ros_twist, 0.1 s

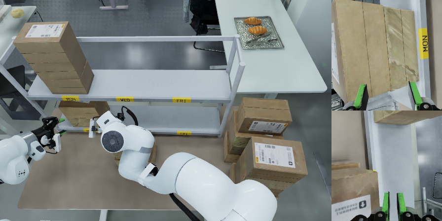R 506 57 251, 62 19 -76, 79 -8 61, 10. L 524 359 223, 74 -33 -58, -60 4 -80, 54. Camera -7 -210 1118, 56 6 -82, 2 -100 -6

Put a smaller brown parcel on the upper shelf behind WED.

right_twist: {linear: {x: -0.171, y: -0.226, z: 0.026}, angular: {x: 0.10, y: 0.07, z: 0.13}}
right_gripper: {position: 0.040}
left_twist: {linear: {x: -0.142, y: -0.266, z: 0.010}, angular: {x: -0.02, y: 0.32, z: -0.09}}
left_gripper: {position: 0.049}
